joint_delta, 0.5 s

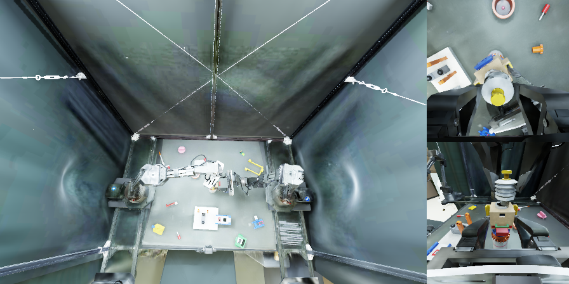R joints -15 11 56 -18 -70 6, 45 -33 164, -6 100 0, 100 6 0, 52. L joints 6 29 -40 1 102 -146, 49 -18 235, 2 3 -100, 87 -49 0, 40. Camera -196 16 1252, 43 -2 -90, 1 -100 3

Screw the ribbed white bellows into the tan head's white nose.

R500500500500500500488 L495493497498499500489
